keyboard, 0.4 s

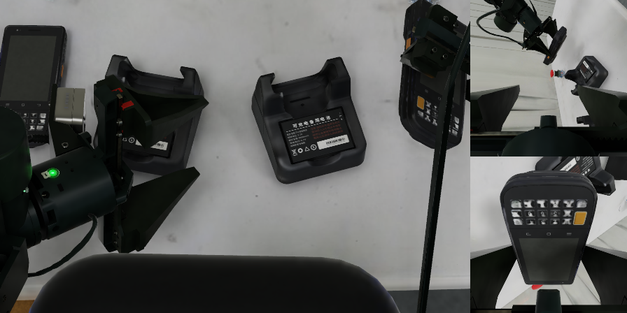R 194 727 515, -44 76 47, -82 -56 14, 69. L -40 650 390, 81 23 54, -11 97 -23, 84. Camera 849, 0 87 50, 100 0 0

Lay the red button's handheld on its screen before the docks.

R> a30 r14 s13 e6 j15 x40
